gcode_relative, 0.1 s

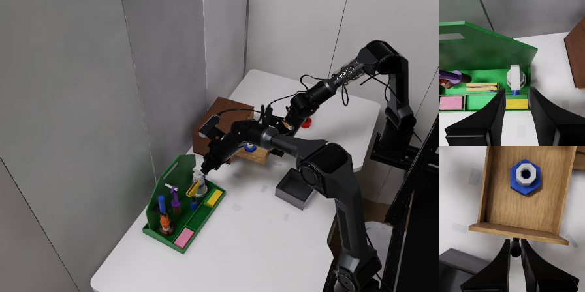R 345 -72 84, 29 7 -96, 22 -98 0, 13. L 486 148 167, 54 0 -84, -7 -100 -4, 28. Camera 95 842 1046, 32 -63 -71, -89 -45 0

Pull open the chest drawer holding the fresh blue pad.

T1 G91 G1 X0.0 Y0.0 Z0.0 A0.0 B0.0 C0.0 S0.0
T2 G91 G1 X0.0 Y0.0 Z0.0 A0.0 B0.0 C0.0 S28.4
